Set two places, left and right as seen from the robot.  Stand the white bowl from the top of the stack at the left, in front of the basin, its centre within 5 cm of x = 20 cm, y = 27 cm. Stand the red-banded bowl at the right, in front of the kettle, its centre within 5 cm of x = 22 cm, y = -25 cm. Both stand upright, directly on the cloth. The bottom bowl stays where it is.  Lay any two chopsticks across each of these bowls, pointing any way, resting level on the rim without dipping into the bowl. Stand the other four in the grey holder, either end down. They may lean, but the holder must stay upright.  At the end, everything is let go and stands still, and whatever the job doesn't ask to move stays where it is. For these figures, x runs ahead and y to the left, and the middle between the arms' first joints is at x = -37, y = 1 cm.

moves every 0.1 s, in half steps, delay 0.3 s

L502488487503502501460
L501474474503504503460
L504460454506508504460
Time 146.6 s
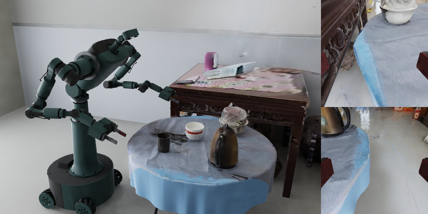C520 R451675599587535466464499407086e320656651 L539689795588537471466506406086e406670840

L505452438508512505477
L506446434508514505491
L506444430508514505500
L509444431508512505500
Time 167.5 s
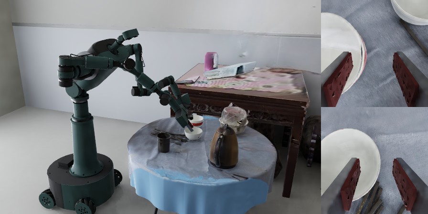C520 R551699683557582508492515401031e455593663 L548698729540590484433517427038e472669784

L506514504503504501500e495498493
L503516503501502504500
L503514503501502504500
L503512503
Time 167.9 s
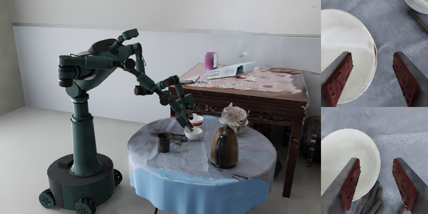C520 R551699683557582508491515402031e455593663 L551700732534593487427517434038e477666784

L503510503503502501500
L501510504
L501508502
L500508500e488500491
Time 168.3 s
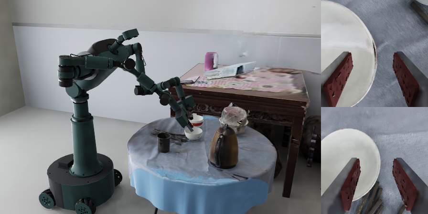C520 R551699683557582508491515402031e455593663 L551704733531594488426516435038e477666784

L500508500e488500490
L499508498
L500508500
L500508500
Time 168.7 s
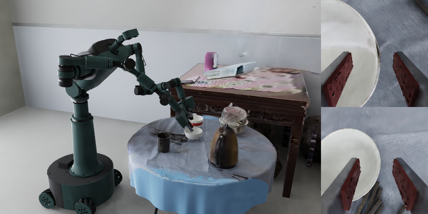C520 R551699683557582508491515402031e455593663 L552705733531594488425517436038e476666784

L500508500
L500506500
L500506500
L500508500
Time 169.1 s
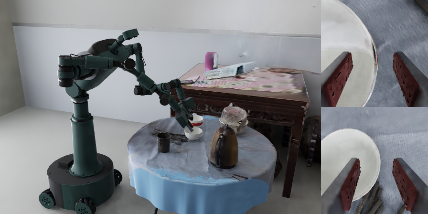C520 R551699683557582508491515402031e455593663 L552707733531594488425516436038e476667784

L500508500
L501506502e490500491
L500506500e488500491
L499506498
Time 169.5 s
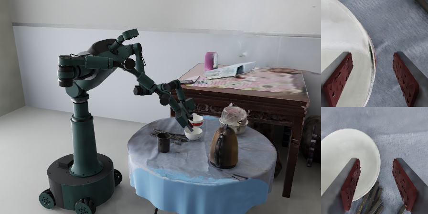C520 R551699683557582508491515402031e455593663 L552708733531594487425516436038e475667784

hold
hold
hold
hold
